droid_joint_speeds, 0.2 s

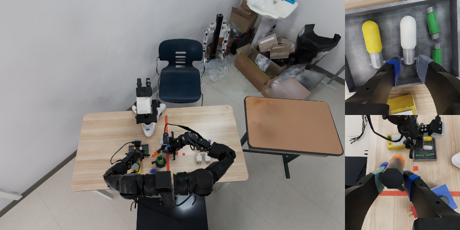R joints 60 44 -67 112 73 29 -41, 234 26 277, -2 75 -67, 100 2 -1, 21. L joints -27 -39 60 70 -62 19 30, 311 200 15, 41 -5 -91, -11 -99 1, 19. Camera -182 -38 1380, 51 0 -86, -4 -100 -2

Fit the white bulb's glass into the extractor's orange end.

[0.00, 0.00, 0.00, 0.00, 0.00, 0.00, 0.00, 1.00, 0.00, 0.01, 0.00, -0.01, 0.00, 0.00, -0.02, 1.00]
